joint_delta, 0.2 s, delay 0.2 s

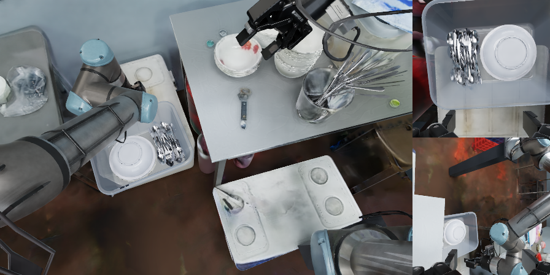R joints 74 -94 102 -82 -48 -23, 470 -211 334, 0 71 -71, 0 71 71, 88. L joints 56 -37 80 -138 -88 -33, 705 103 -83, 10 -2 -99, 0 100 -2, 88. Camera 148 -4 756, 37 -13 -92, -32 -95 0

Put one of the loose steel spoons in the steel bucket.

L469678433432486468500
